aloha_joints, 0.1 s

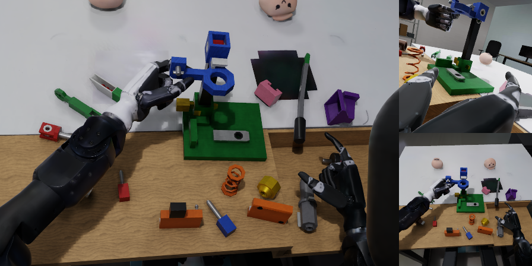R joints -2 -2 -4 9 8 -20 10, 429 -175 82, 54 82 19, 77 -57 26, 87, tips -2 76 172, -6 180 180, -16 93 120, -33 96 122, -55 97 120. L joints -45 39 -50 11 -65 -6 5, 535 79 206, -2 -98 22, 100 -3 -4, 12, tips 0 115 157, 0 152 167, 8 104 106, 27 105 107, 46 109 110. Camera 3 195 849, 53 -16 -83, -9 -99 13
[-0.785, 0.678, -0.865, 0.185, -1.131, -0.103, 0.094, 0.14, 0.000, 0.115, 0.157, 0.000, 0.152, 0.167, 0.008, 0.104, 0.106, 0.027, 0.105, 0.107, 0.046, 0.109, 0.110, -0.036, -0.039, -0.078, 0.157, 0.141, -0.350, 0.168, 1.00, -0.002, 0.076, 0.172, -0.006, 0.180, 0.180, -0.016, 0.093, 0.120, -0.033, 0.096, 0.122, -0.055, 0.097, 0.120]

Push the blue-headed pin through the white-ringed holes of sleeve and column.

[-0.766, 0.656, -0.866, 0.218, -1.140, -0.128, 0.075, 0.00, 0.000, 0.115, 0.157, 0.000, 0.152, 0.167, 0.008, 0.104, 0.106, 0.027, 0.105, 0.107, 0.046, 0.109, 0.110, -0.036, -0.039, -0.078, 0.157, 0.141, -0.350, 0.168, 1.00, -0.002, 0.076, 0.172, -0.006, 0.180, 0.180, -0.016, 0.093, 0.120, -0.033, 0.096, 0.122, -0.055, 0.097, 0.120]
